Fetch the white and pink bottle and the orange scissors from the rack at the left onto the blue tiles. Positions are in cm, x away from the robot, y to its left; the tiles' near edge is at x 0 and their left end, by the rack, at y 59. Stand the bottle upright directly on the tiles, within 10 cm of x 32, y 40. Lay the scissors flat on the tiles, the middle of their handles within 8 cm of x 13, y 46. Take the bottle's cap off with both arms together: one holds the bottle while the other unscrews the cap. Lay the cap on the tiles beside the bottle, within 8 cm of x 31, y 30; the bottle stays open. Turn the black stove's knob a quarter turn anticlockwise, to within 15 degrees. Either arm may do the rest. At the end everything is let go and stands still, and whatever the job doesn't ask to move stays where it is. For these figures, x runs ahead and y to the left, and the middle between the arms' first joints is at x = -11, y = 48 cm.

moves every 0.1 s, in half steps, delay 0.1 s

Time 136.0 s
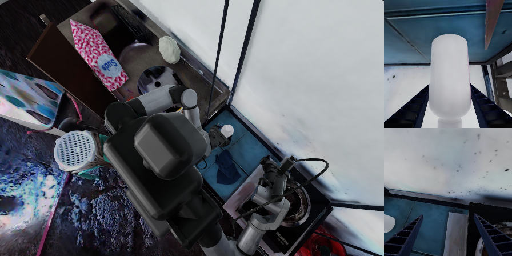C573 R603742289544564562578506438071e544715193 L552778332558565549436499577068e489694343

R444498551489520520487
R445502550489520523500
R448500547490522521500
R448500547490522521500
R448502547489522523500e546476593
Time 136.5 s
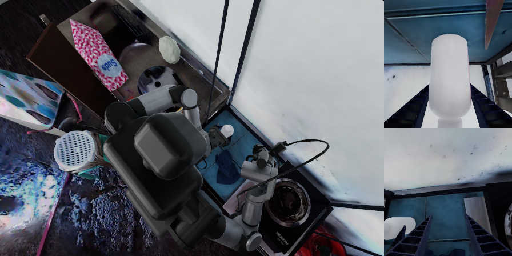C573 R590743299542579546561513422059e556716215 L552778332558565549436499577068e489694343

R449502545487522521500e546466590
R453504541485522521500
R448504544486522523500
R455502540486522520500e548420565
R455504540486522520500
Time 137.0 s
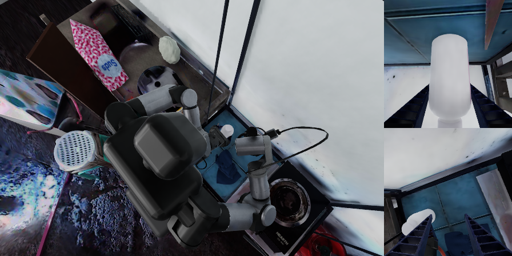C573 R577744310532590530541515410059e565706234 L552778332558565549436499577068e489694343

R455504540487524521500
R451504541486524523500e503454574
R452504540486524523500e497456571
R452502543487524521500
R451504541487524521500
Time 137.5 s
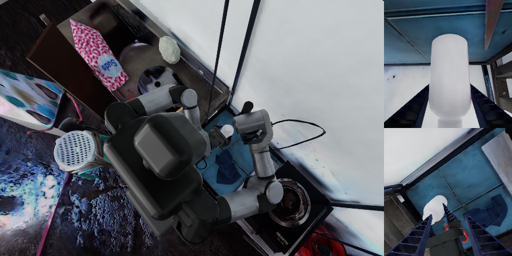C573 R563745321516598512515509402059e567693254 L552778332558565549436499577068e489694343

R448508541486524523500
R455510537487522521500e479470555
R472508523493514513500e493470530
R490518513496508504500
R493528510
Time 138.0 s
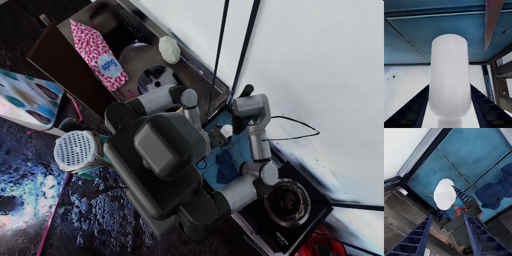C573 R553748328502600502499502400059e563689265 L552778332558565549436499577068e489694343

R490530510497504503500
R492526506e504484501
R493522504e508476500
R504514501
R499514501499502501500
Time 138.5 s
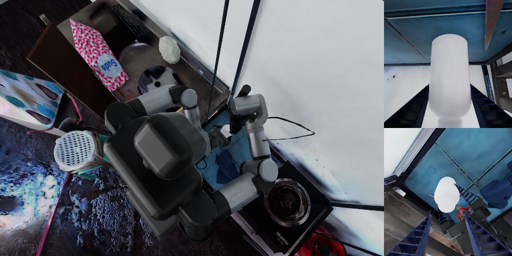C573 R551753330501600501497501400059e563687267 L552778332558565549436499577068e489694343

R497512503
R494514503e503486503
R496514504e503482503
R504508501
hold
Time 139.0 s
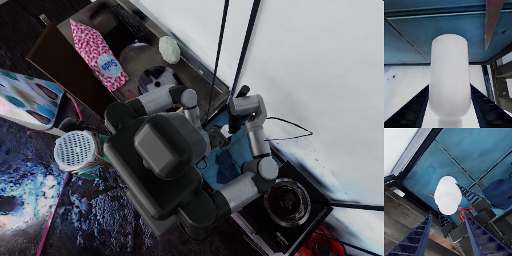C573 R550756331500600501497501400059e563686267 L552778332558565549436499577068e489694343

hold
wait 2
R501512501
R501524501
R501528499
R500522497
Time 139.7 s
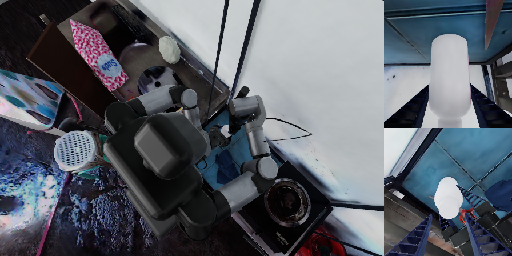C573 R551759331500600501496501400059e563686267 L552778332558565549436499577068e489694343

R500518500
R500516500
R500516500e501494501
R500516500e501494501
R504512499
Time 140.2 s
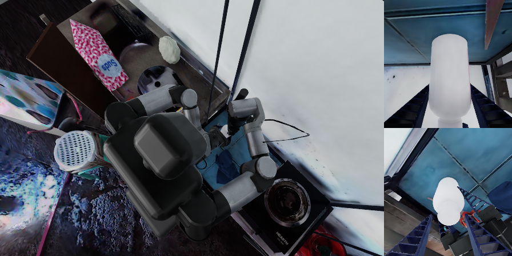C573 R550764331500600501496501400059e562687268 L552778332558565549436499577068e489694343

R504508499
R501504499
hold
hold
hold
R500502500500502500460
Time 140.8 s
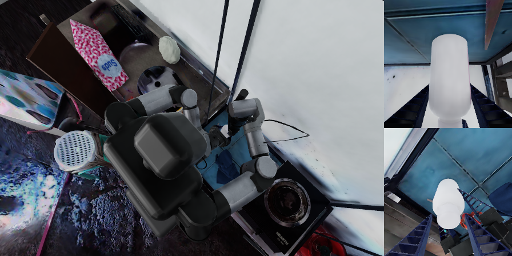C573 R551764331500600501496501400059e562687268 L552778332558565549436499577068e489694343

R500502500500502500460
R500500500500500500460
R500500500500500500464
R500500500500500500464
R500500500500500500464
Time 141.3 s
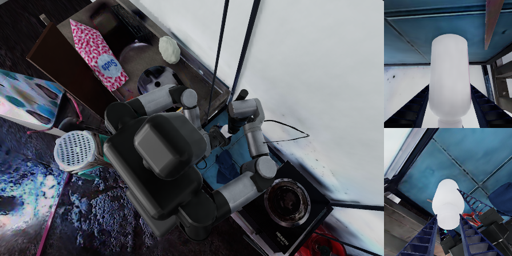C573 R551764331500600501495501400037e562687268 L552778332558565549436499577068e489694343

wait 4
R500500500500456500490
R500500500500412500490
R500498500499400501490
R500498500499400501490
R500498500499402499490
R500498500499400499490
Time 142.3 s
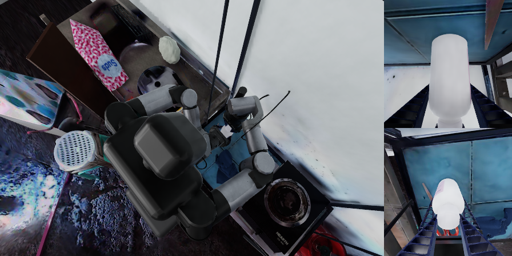C573 R551764331499600500576501435037e560685271 L552778332558565549436499577068e489694343

R500494500500426500490
R500492500500456500490
R500492500500462500490
R500490500500462500490
R500490500500462500490
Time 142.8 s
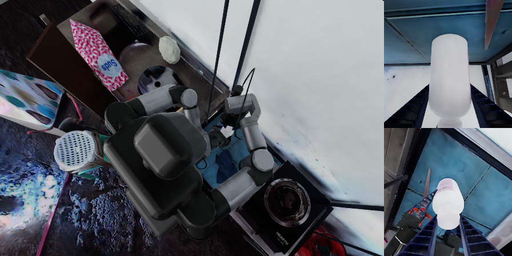C573 R551763331499600500598501481037e560683272 L552778332558565549436499577068e489694343

R500490500500462500490
R500494500500478500490
R501496499
hold
hold
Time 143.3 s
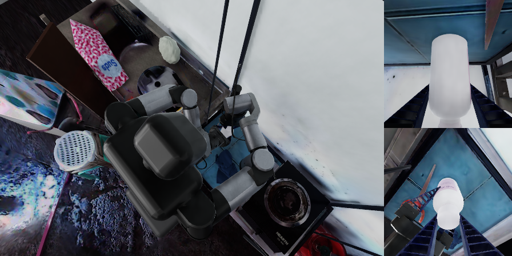C573 R551762331500600500600500498037e561682271 L552778332558565549436499577068e489694343

R514468489500506500490
R527436479500512500490
R548456463499518499490
R554490460500522500490 L499500504
R554508455500522500490
R551510457501522501490
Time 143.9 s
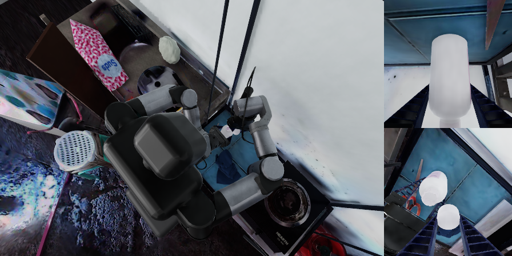C573 R562755322500600499598500482037e567679264 L552778331558565548437499577068e489694343

R551516457501522501490
R551518457500522500490
R544534465500518500490e514504469
R538548470500514500490e508512475
R535554467497514500490
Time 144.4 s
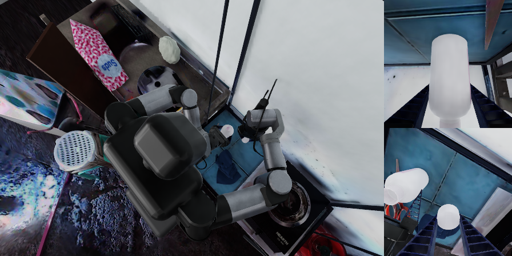C573 R572761314500600501594501467037e571680255 L552778332558565548436499577068e489694343

R524560479499510501490
R516568487
R507570490
R506570491
R504570493
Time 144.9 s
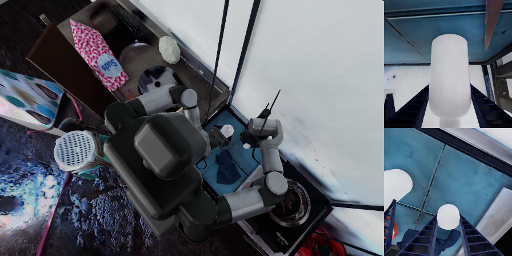C573 R577779310499600500593501462037e570688253 L552778332558565549436499577068e489694343

R501560493
R501548493
R503540497
R501534496
R501526496
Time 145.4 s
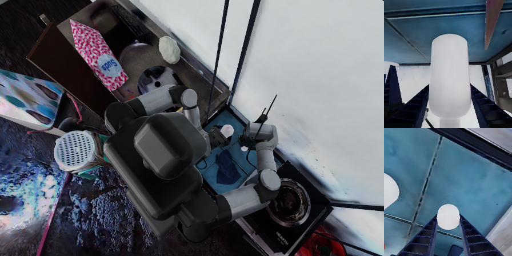C573 R578790310499600500593501462037e567694255 L552778332558565549436499577068e489694343

R503522497
R501518499
R501516499
R500514497
R500514497
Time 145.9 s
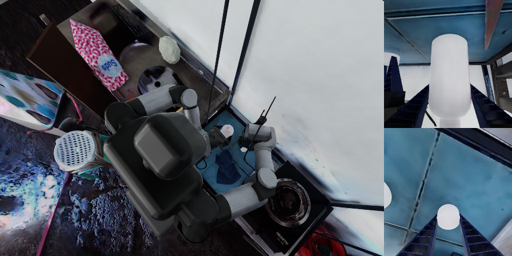C573 R578795309499600500593501462037e565696256 L552778332558565549436499577068e489694343

R501514499
R501512499
R501508499
R500504497
hold
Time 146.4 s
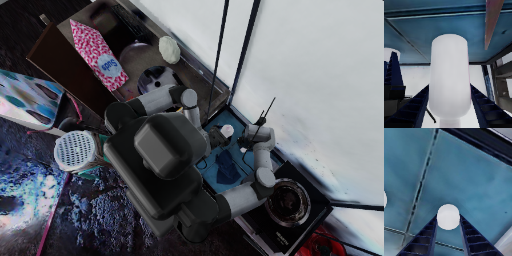C573 R578797309499600500593501462037e564697257 L552778332558565549436499577068e489694343

hold
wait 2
R501500499499502499522 L500500500500500500532
R500500500499500499522 L500500500500500500532
R499500501500500500519 L500500500499500499527
L501502499499502499509
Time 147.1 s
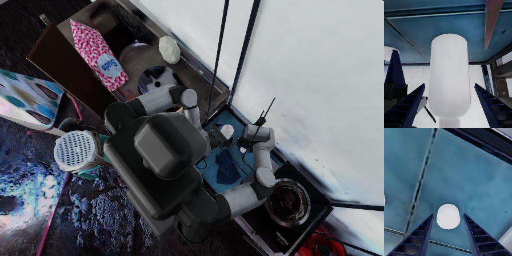C573 R578797309499600499592501462056e564698257 L552778332558565549436500577094e489694343

L500502497
L497502497
hold
hold
R501488501 L494494494
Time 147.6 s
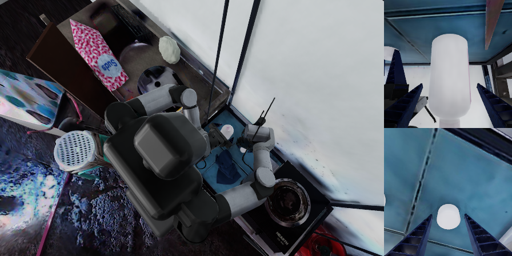C573 R578797309499600500592501462058e565697256 L552778332559565548437500577099e489694343

R500476500 L490488490
R501468501 L487484487
R500468500 L489480489e489512509
R501468501 L487480487e487514510
R500470500 L484486487
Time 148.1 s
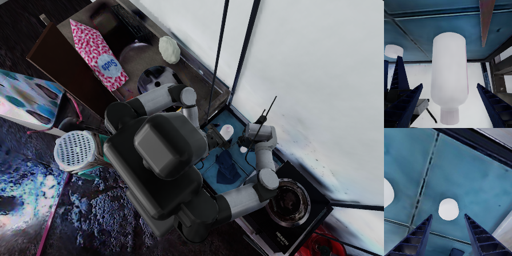C573 R578790309499600499592501461058e567694255 L548774329559565548437500577099e488694344

R500478500 L491490489
R500478500 L491488492
R500474500 L489484489
R501470501 L489482486
R501470501 L489482486
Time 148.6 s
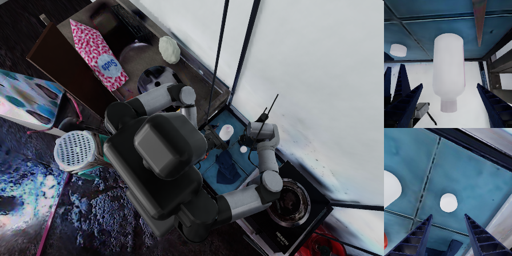C573 R578784309499600499592501461058e569691253 L545771327559565548437500577099e488695345

R501468499 L489480486
R500468500 L489480486
R500478500 L493486490
R500490500 L497494494
hold
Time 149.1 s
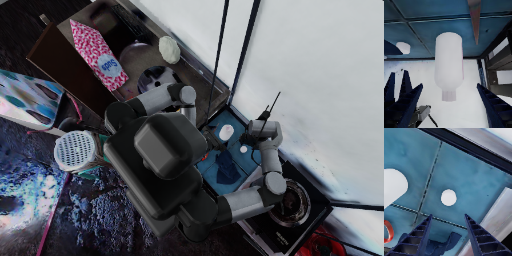C573 R578779309499600500592501462058e570688252 L543768325559565548437500578099e488694345

hold
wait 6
R501502501503500500500e501502496
R501510501507504501500e503510483
R503520500514508503500e506520466
R504526499520512503500e507528448
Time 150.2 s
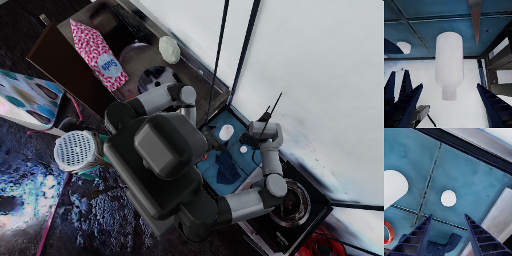C573 R578780309498600505591504459058e571690247 L543768324559565548437500578099e488694345

R511528497524516504500e504534434
R517524494530520504500e501536419
R532516487534524500500e498534402
R545504480537524494500e491530393
R559490472538526490500e484522385
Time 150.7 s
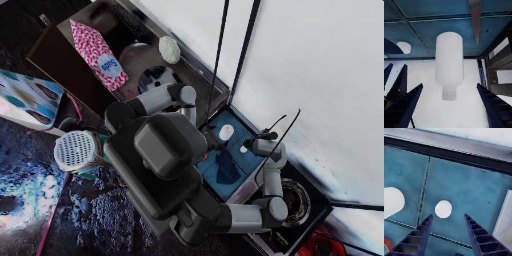C573 R586784308502595532582517446058e570697227 L543768324559565548437500578099e488694345

R569474462537526486500e478512383
R575456450535524479500e471500384
R573438446534518474500e467488386
R565424443531512472500e464474394
R554412449528508472500e464464405
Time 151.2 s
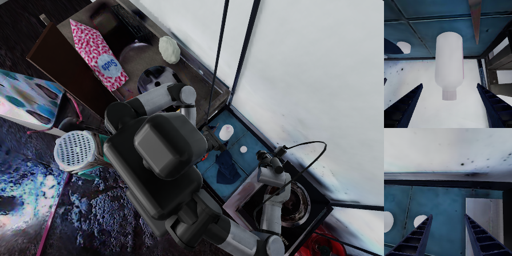C573 R606771296528577558575520437058e564696199 L543768324559565548437500578099e488694345

R535406456524500470500e464456417
R518404467521494470500e469450429
R497410480517490474500e473448442
R482420490513486479500e477452455
R472432500510484482500e480456466
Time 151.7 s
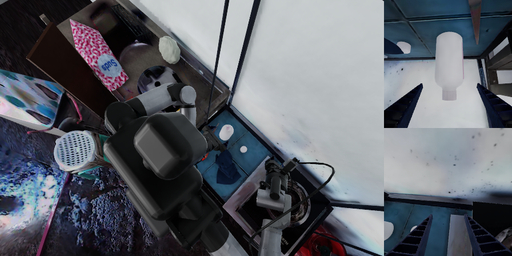C573 R610749289541558570581513442058e557686182 L543768324559565548437500578099e488694345

R470446504508484486500e487462476
R472462506507488490500e490472484
R483480503503492494500e494484492
R490492501e497494497
R497496500
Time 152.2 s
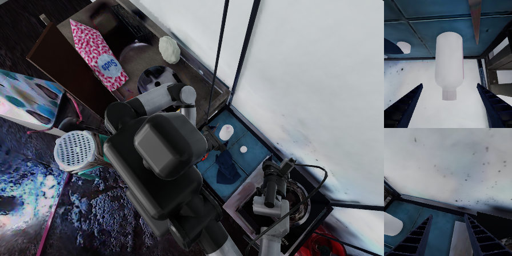C573 R605739290539550578587508451058e554679177 L543768324559565548437500578099e488694345

hold
hold
hold
R503500500501502499500e496508499
R516500493508504497500e487518493
R530500479516510496500e474526486
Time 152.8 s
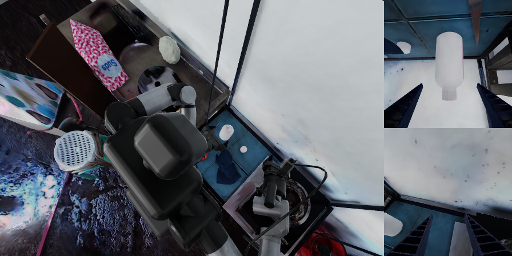C573 R605738290539547579587509451058e552681176 L543768324559565548437500578099e488694345

R548502457518514493500e460534477
R552506436520518491500e448540473
R556516409520522489500e433542468
R545528381516520487500e418538466
R529540351508520489500e405530465
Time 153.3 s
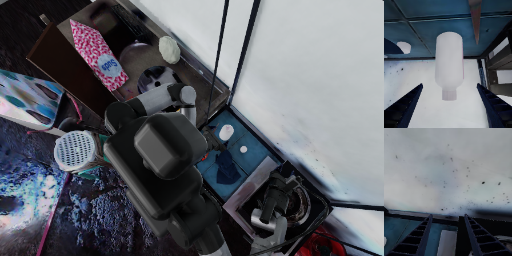C573 R616739275553530579581510442058e540688170 L543768324559565548437500578099e488694345

R509550329504520490500e392522466
R478564315496518493500e384516472
R450574306487516499500e380502479
R424576306482512504500e383490485
R402574312479510510500e388482493
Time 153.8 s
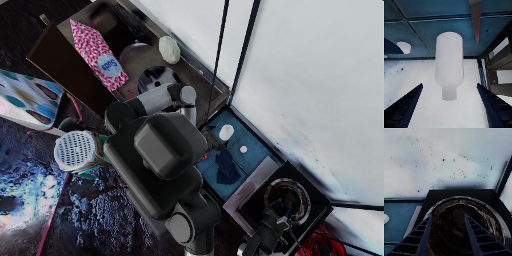C573 R609755227565529570573502431058e511692164 L543768324559565548437500578099e488694345

R386568325479510513500e395478500
R384558348479508516500e410476506
R392546373483506517500e428476507
R415528407487506516500e448480507
R446518444492504511500e469486506
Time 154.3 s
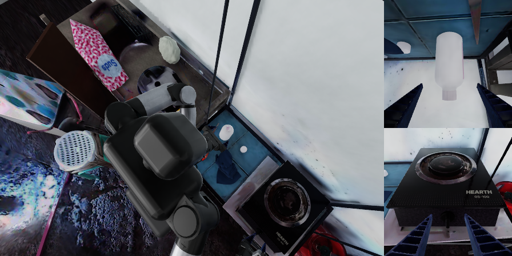C573 R582768192563549560568500427058e490687164 L543768324559565548437500578099e488694345

R479506476e487494501
R496502493
hold
hold
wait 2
R509526511508502491474
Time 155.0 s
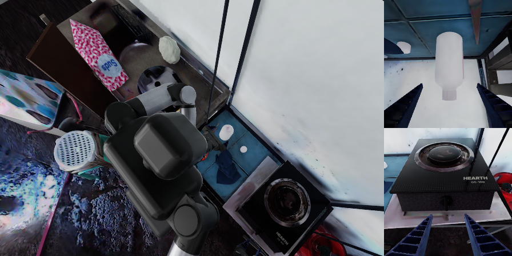C573 R579769189563551559568501427058e488687165 L543768324559565548437500578099e488694345

R516546521516502484474
R517552528518502487485
R511528514510502493500
R514518514
R517516517503500497500
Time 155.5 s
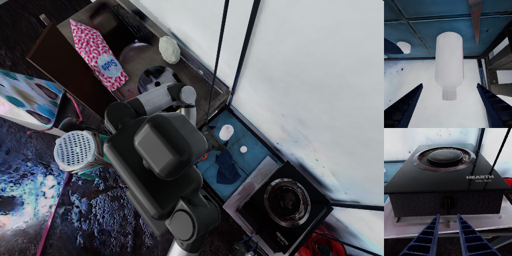C573 R583777193568539562567501426033e490701170 L543768324559565548437500578099e488694345

R517518520504498496500
R511516517
R510512513
R507510510503500500500
R507510510
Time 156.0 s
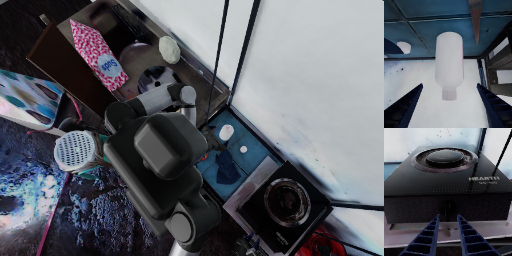C573 R586780197568536564568502427033e493705171 L543768324559565548437500578099e488694345

R507510510501500499500
R507510510
R506510508501500499500
R503506506
R499504504
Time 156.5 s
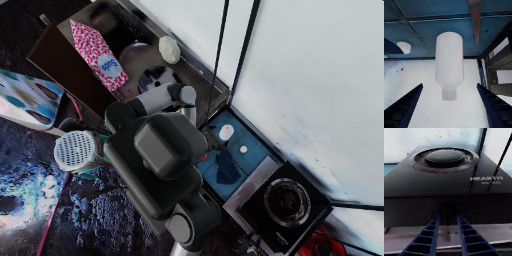C573 R588782199569535564568501426033e495708173 L543768324559565548437500578099e488694345

hold
hold
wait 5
R500500500500500500467
R500500500500500500467
R500500500500500500481
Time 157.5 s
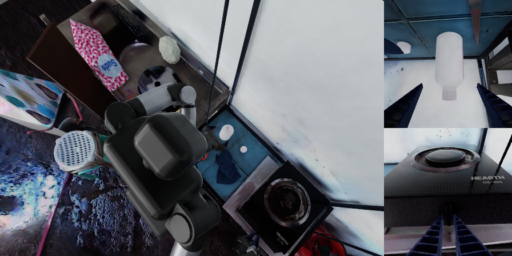C573 R588782199568535564568502427009e495708173 L543768324559565548437500578099e488694345

R500500500500500500492
R500500500500500500492
R500500500500500500492
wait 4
R500500500476488476492
R500500500450476453492
R500500500445472448492
R501500499445472448492
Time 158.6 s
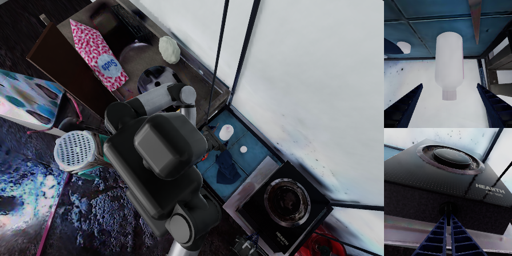C573 R588782199569535564573469439009e493710175 L543768324559565548437500578099e488694345

R501498499445472448492
R501498499442474448492
R501498499443474446492
R503498500443472446492
R503498500445472448492
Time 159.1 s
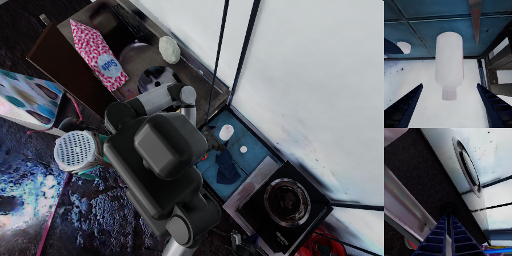C573 R588783199569535563549413495009e490716181 L543768324559565548437500578099e488694345

R501498499445472448492
R501498499469484469492
R503498500493498493492
hold
hold
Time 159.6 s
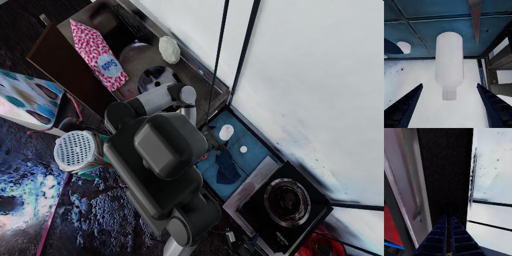C573 R588783199569535563527406522009e491719184 L543768324559565548437500578099e488694345

hold
hold
R501498499500500500532
R501498499500500500532
R501500499500500500524
R501500499500500500506
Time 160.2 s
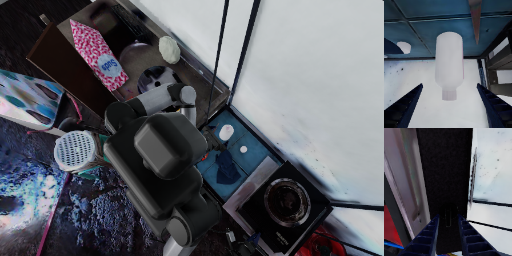C573 R588783199569535563527406522039e490719184 L543768324559565548437500578099e488694345

hold
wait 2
R483490483
R467484470
R463484463
R479492479
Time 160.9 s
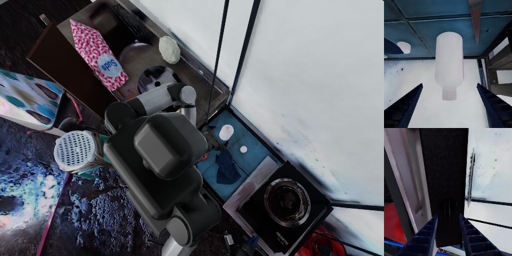C573 R584780195569535564527406522040e489717183 L543768324559565548437500578099e488694345

R483494483
R482492485
R480492480e491482486
R483494486e494484486
R484500490
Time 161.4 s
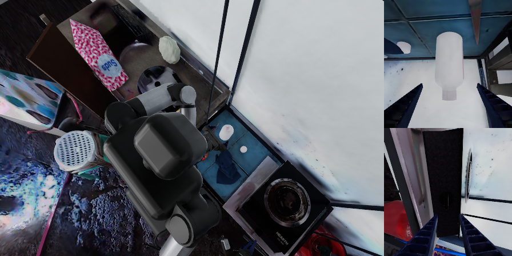C573 R580778191569534563527406522040e487714181 L543768324559565548437500578099e488694345

R487498490
R487496490
R489496489
R490496490
R493496493
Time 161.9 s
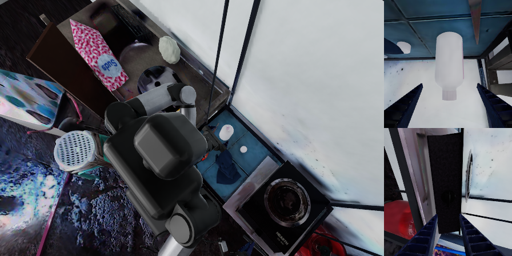C573 R578777189569535563527406522040e486713180 L543768324559565548437500578099e488694345

R497498494
hold
hold
hold
hold
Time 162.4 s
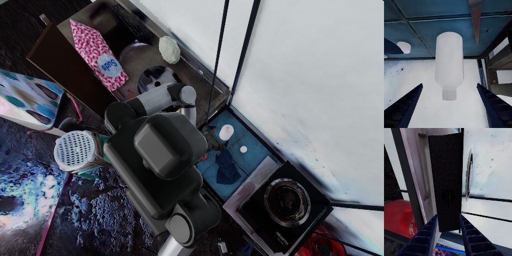C573 R577777188569535563527406522040e485713180 L543768324559565548437500578099e488694345

hold
hold
hold
hold
hold
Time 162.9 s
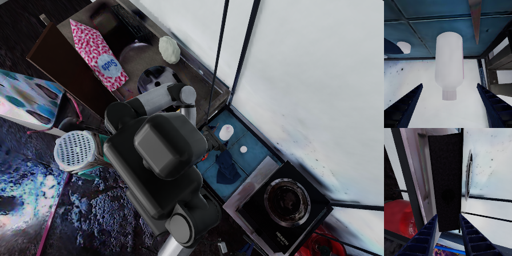C573 R577777188569535563527406522040e485713180 L543768324559565548437500578099e488694345

hold
hold
hold
hold
hold
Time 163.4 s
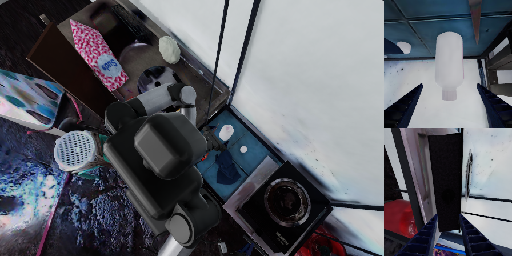C573 R577777188569535563527406522040e485713180 L543768324559565548437500578099e488694345

done
